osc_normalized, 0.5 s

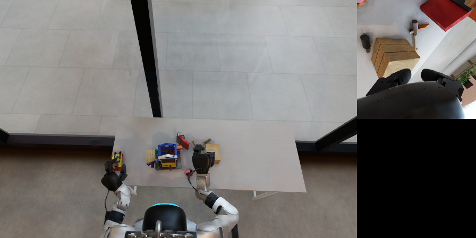R 359 -171 119, 68 -32 -66, 72 46 52, 17, tips -20 76 127, -20 98 122, -51 43 53. L 300 233 120, 93 -20 -30, 35 64 68, 40, tips 20 55 128, 17 98 126, 47 33 51. Camera 31 -30 1110, 45 -1 -89, 0 -100 2

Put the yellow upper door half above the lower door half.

[0.000, 0.000, 0.000, 0.000, 0.000, 0.000, 0.54, 0.000, 0.000, 0.000, 0.000, 0.000, 0.000, 0.000, 0.000, 0.000, -0.082, 0.177, -0.066, -0.382, 0.089, 0.401, 0.07, 0.000, 0.000, 0.000, 0.000, 0.000, 0.000, 0.000, 0.000, 0.000]
